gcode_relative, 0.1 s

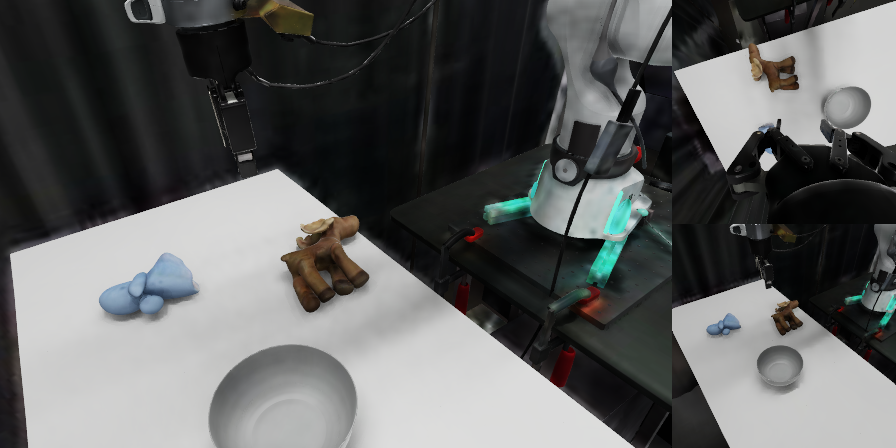R 537 -145 271, -7 2 -100, 22 97 0, 71. Camera 699 365 519, -41 -72 -56, -85 52 -5

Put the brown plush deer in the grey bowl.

G91 G1 X-10.3 Y-3.0 Z-9.2 A-0.1 B-0.2 C1.2 S71.7
